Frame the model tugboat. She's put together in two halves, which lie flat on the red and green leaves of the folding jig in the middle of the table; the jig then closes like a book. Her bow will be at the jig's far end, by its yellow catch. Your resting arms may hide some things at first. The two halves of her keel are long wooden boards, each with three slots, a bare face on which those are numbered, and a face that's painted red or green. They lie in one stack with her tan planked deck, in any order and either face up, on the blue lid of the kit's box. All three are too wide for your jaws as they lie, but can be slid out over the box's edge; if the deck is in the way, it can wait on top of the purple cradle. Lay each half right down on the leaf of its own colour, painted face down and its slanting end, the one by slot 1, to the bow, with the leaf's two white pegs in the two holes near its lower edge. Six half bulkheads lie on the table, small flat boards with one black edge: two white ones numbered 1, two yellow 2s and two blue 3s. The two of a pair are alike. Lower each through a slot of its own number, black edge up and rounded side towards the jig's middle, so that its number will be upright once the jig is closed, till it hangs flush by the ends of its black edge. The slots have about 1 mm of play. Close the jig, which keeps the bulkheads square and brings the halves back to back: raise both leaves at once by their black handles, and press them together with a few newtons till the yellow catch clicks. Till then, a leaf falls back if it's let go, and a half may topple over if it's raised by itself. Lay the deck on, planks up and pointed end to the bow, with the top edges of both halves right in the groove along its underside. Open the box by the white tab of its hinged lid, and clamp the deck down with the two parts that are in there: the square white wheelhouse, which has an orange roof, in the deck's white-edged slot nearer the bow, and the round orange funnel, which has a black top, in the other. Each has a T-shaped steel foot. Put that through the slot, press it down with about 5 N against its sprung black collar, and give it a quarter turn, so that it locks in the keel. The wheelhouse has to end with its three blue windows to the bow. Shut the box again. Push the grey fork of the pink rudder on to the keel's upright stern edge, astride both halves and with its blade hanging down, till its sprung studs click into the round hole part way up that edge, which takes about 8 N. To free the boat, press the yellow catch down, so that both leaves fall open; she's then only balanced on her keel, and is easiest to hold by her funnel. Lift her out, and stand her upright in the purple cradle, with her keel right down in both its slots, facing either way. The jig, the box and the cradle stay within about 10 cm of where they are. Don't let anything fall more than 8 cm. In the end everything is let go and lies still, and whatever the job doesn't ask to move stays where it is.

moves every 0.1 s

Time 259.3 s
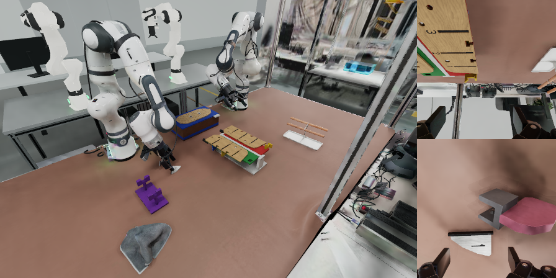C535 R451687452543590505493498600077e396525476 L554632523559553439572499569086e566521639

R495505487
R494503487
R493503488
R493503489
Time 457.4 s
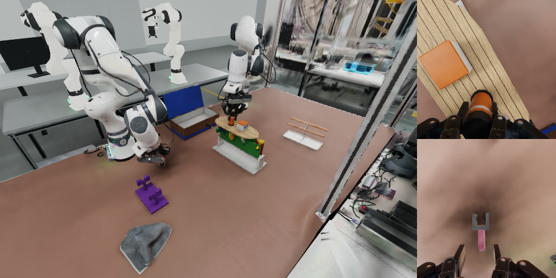C535 R433672458502586551400501503039e375521473 L533634492498600499403497477031e561535606

L503501505
L503501505
L503501505
L503501505
L503501505
L503501505
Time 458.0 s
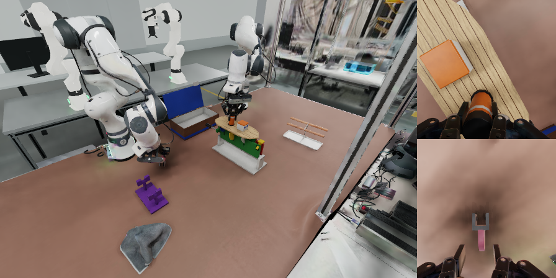C535 R433672458502586551400501503039e375521473 L533634492498600499403498475031e561535606

L503501504
L502501504
L501501502
hold
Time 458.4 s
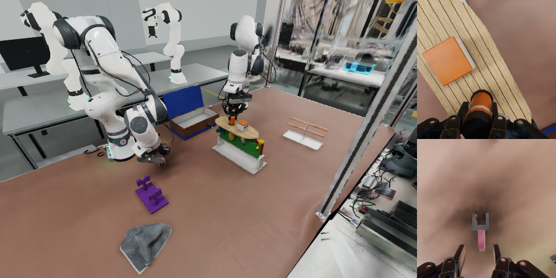C535 R433672458502586551400500503039e375521473 L534634493498600499403498475031e561534606

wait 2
R500502502496499500500
R500504505492499501500
R499507509488499501500
R497510513484499500500
R495512515486499499500
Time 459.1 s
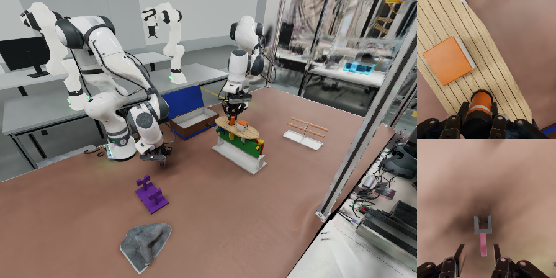C535 R434675459499590543400498502039e376521475 L534634493499600499403499475031e561534606

R494513516489500498500
R494514514493500497500
R495516511496501497500
R497517510498501497500
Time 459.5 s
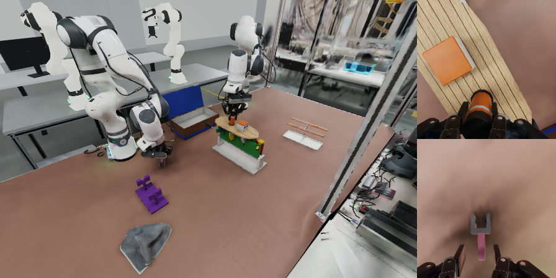C535 R434679463499593537400498502039e377521476 L534634493499600499403499476031e561534606

R497518508498500498500
R496516504
R495513501
R496509499
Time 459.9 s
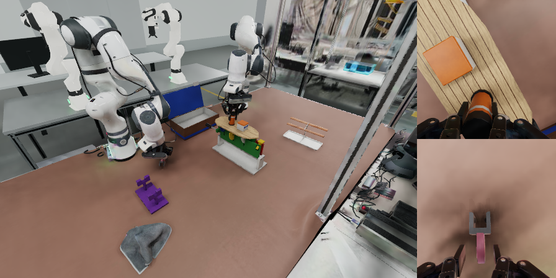C535 R433682465499593536400498502039e380521476 L534634493499600500403499475031e561534606

R497506499
R498505499
R497505499
R496504500
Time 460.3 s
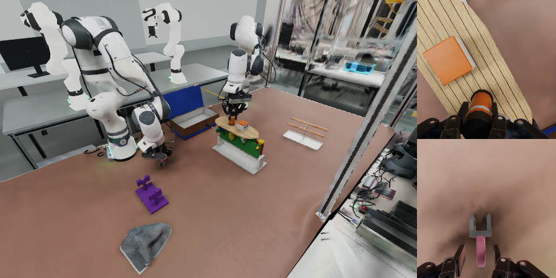C535 R433683464500593536400500502039e381521476 L534634493499600500403499475031e561534606

R497503501
hold
hold
hold
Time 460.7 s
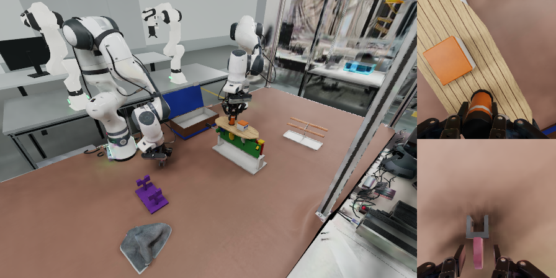C535 R433683465500594535400500501039e381522476 L534634493499600500403499475031e561534606

hold
hold
R500499499500500499460
R500499499500500499460
R500499500500500499462
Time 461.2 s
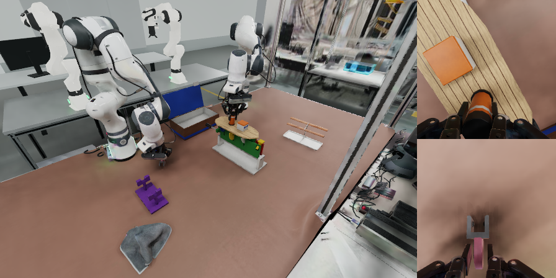C535 R433683465500594535400500501017e381522476 L534634493499600500403499475031e561534606

R500499500500500500477
R500499500500500500489
R500499500500500500489
R500499500500500500489
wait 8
R500490500
R500482500
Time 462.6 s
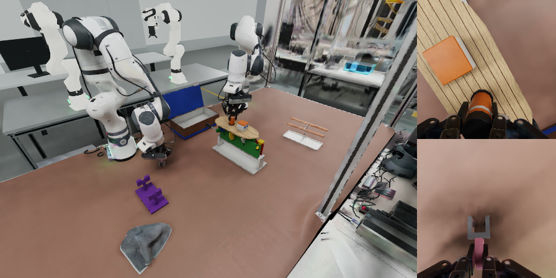C535 R433683464500594535400500501011e380521476 L534634493499600500403499475031e561535606

R502467502500500501490
R504453506501500501490
R512439515500497504490
R520431523499493507490
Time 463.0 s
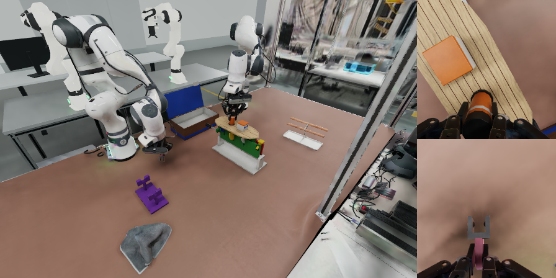C535 R434673467495593535400496498011e369521479 L534634493499600500403499475031e561535606

R529424531495489511490
R535421534492486514490
R539423537488484516490
R542426540486483516490
